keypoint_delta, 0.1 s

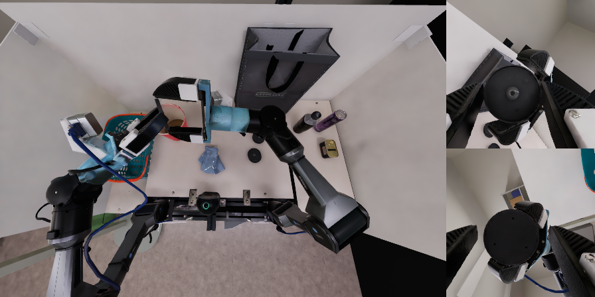R -134 266 163, -100 -4 7, -7 92 -38, 93. L -150 260 157, 72 -13 69, 47 -64 -61, 72. Camera 690, 0 96 28, 100 0 0

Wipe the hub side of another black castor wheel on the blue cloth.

R500500500500504498500495502 L500500500492511511508489489
